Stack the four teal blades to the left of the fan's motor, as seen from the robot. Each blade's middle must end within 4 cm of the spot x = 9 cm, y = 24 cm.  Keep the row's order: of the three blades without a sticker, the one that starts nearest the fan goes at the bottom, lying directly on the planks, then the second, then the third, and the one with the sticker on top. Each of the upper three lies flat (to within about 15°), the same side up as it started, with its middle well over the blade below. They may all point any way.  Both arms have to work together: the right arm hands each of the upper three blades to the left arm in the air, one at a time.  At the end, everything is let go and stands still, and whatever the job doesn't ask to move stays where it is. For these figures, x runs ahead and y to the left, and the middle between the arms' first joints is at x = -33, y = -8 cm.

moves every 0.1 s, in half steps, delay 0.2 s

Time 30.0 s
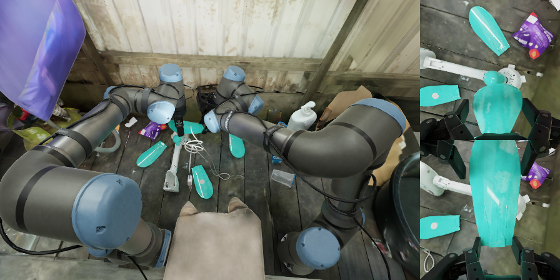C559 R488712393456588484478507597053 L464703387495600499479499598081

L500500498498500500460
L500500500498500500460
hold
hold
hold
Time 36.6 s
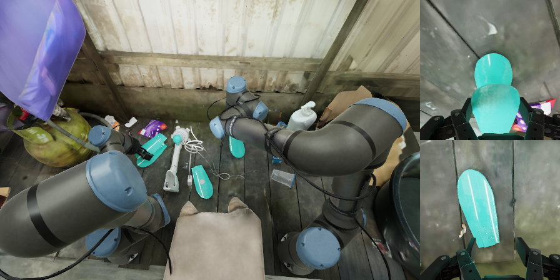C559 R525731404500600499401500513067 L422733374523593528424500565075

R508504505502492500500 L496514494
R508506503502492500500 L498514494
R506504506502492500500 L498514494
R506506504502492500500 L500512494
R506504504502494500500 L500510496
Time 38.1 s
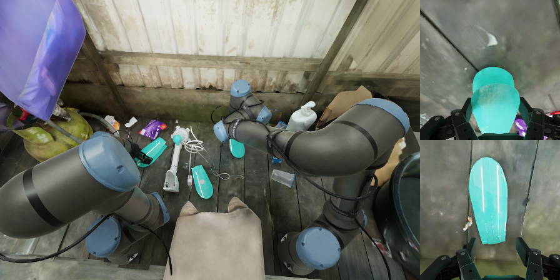C559 R529734406500600504400500498067 L420740372523593528424500565075

R502504502500496500500 L502506498
R504504502 L500506498
R504504502502496500500 L502506498
R504506502 L502508496
R502504502502496500500 L502506498
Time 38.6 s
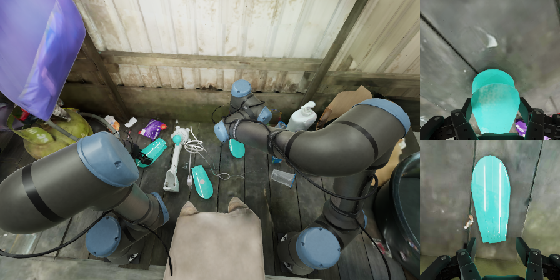C559 R530734406500600504400500496067 L420741372523593528424500565075

L502504498
hold
hold
hold
R500510504498498500500 L502504498
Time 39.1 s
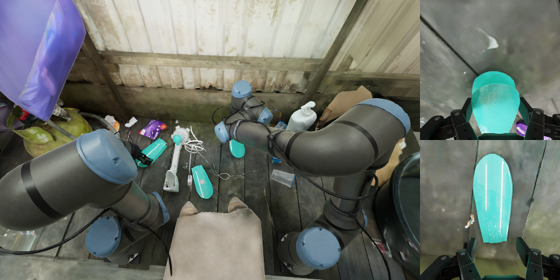C559 R530734406500600505400500494067 L420742372523593528424500565075

R501520508498496500500 L500508498
R499526512498496498500 L500512500
R497526514498496498500 L500512500
R499526514 L502508500500502500514
R499528512 L502504498500502500512
R499528510500498500500 L502500500500502500512
R497528508 L500500500500500498507
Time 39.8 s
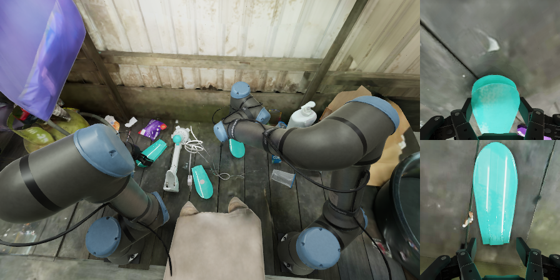C559 R530740409501600504400501491067 L420744372523593528424500565078

R498526504 L502494500
R500524502 L502488502
R500520500 L508478503500502502500
R500516500 L512474505498502504500
R500510500 L516472505496504504500
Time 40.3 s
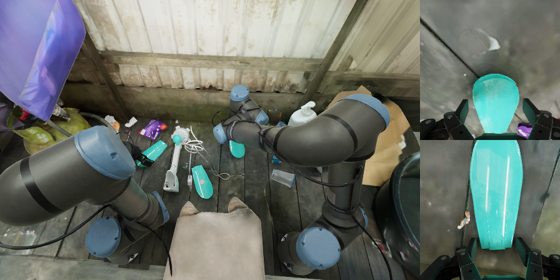C559 R530745410501600504400501491067 L420743372524593527424501565087

R500506498 L518474505496504504500
R500504498 L521476507496506502500
R500504498 L523476506498506504500
R500502498498498500479 L523476508496506504500
R500502498498498500479 L523478506496504504500
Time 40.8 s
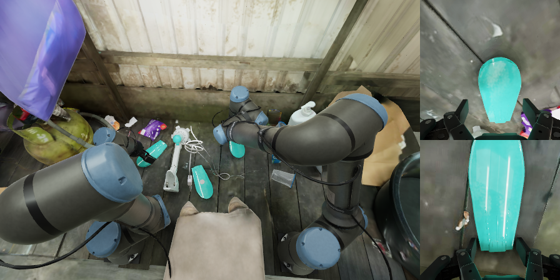C559 R530746410501600504400501491067 L424737373523594524427500568087

R500500498498500500479 L523478508496504504500
R506504496498500498492 L523480506496504504500
R502498496498500498492 L514486505
R502494498500500498492 L512488505498504502500
R500490498 L514488503498504502500
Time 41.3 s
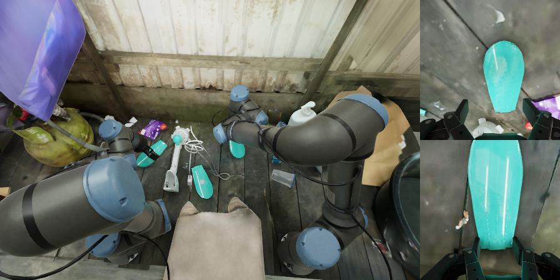C559 R529745410500600504401501490054 L430733374521596521429500571087

R500488500 L516486505498506504500
R496480498498508502490 L518484505498504504500
R494472498494516502490 L521482507498506504500
R490466499492522505490 L525480508496506504500
R490468499492522505490 L525480508496508506500
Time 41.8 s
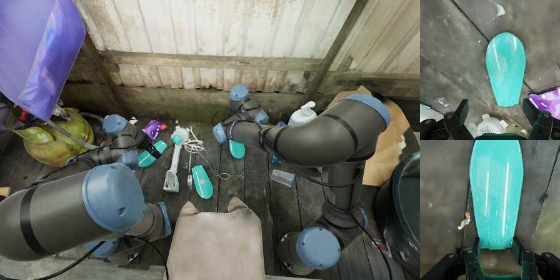C559 R529743409501600502400501494054 L434729375519596519432500573087

R490468499494522504490 L525482508496506506500
R490470499494522504490 L526482506496508506500
R494478500496514502490 L516488505496504502500
R496488500498506502490 L508494501
R498494502
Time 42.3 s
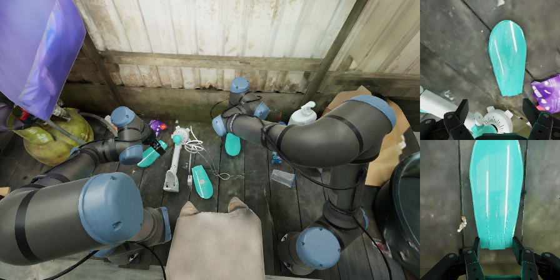C559 R528737409498600496401498511054 L439725377516598515436499577087

R498496502
hold
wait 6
R490496495498508500490 L506496504500502502500
R481494489496514500490 L514490505
R473494484494520502490 L519486507498506502500
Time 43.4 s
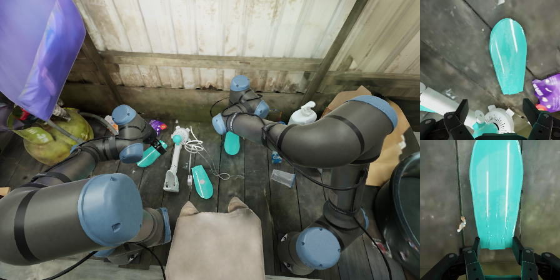C559 R527736409497600496401498511054 L439725377517598514436499577087

R471496482494520502490 L518486505496508502500
R469498482494522502490 L519486507496512504500
R469500482494522502490 L518486505496512506500
R471502482494522502490 L519486507496514506500
R471502482492524503490 L519486507494514506500
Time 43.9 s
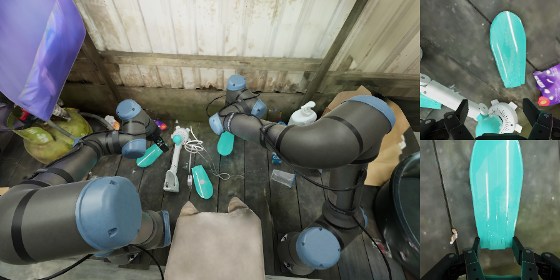C559 R522735406495600493404497526054 L443722378515598512440500580087

R471504480492524503490 L519486507494514506500
R471504482492524505490 L518486505496514506500
R471506480492524505490 L519486507496512506500
R471506482492526505490 L519488507496512506500
R471508480492528505490 L519486507496510506500
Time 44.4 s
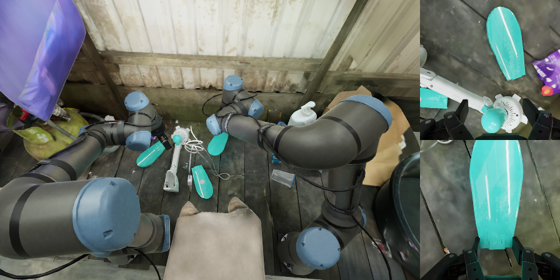C559 R514735402489599489411495546054 L448719380511599507450500587087

R471508480492528505490 L519486507498510504500
R473508480488532507490 L519486507498510504500
R473506482487536509490 L517486507498512506500
R475504484485536511490 L517486507496512506500
R475502486487534511490 L517484507496512506500
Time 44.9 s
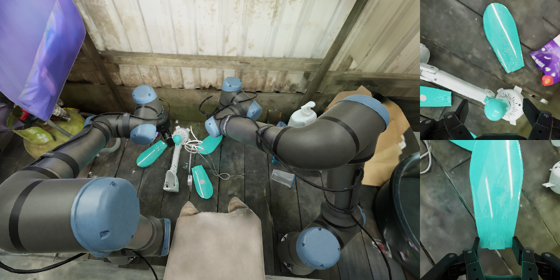C559 R508735399482597487423495564054 L451716381508600504456500590087

R475498488487536511490 L517486507496514506500
R475496488489538511490 L517484507497516508500
R477492490491540511490 L517486507497516508500
R479488491493542511490 L517484507497514508500
R479484493493540511490 L519484507499512508500
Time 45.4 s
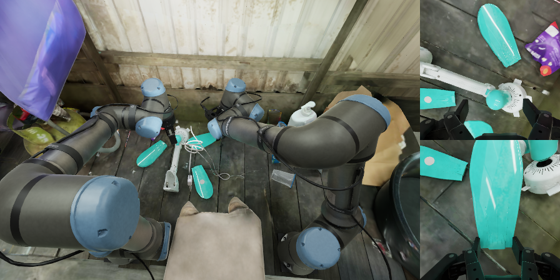C559 R502733396468593485448496585054 L456712383502600501467500594087

R477484494493538511490 L521480509499514508500
R477482492495530508490 L523480508498512506500
R477482490496526506490 L523480510498510504500
R475480488498518504490 L523482510498506504500
R475482490498516504490 L523480508498506504500
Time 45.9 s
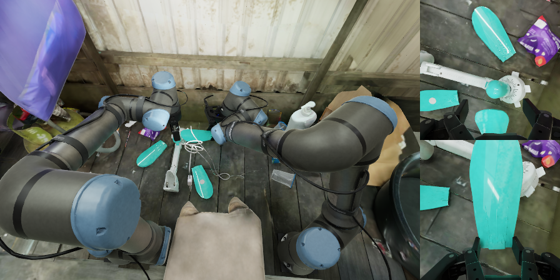C559 R497729395457590491473497596054 L460708385496600499476500597087

R477482488498510502490 L523480508
R479482487 L523480508
R485490489 L515490507
R494498494 L506496502
hold
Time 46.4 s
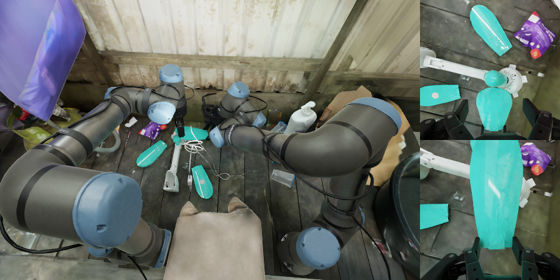C559 R492725393455589494481497598054 L465704387495600499479500598087

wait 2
R496490500498498500490
R494480500496498502490
R490468503494496502490
R492468503492496503490
R490466503494496502490
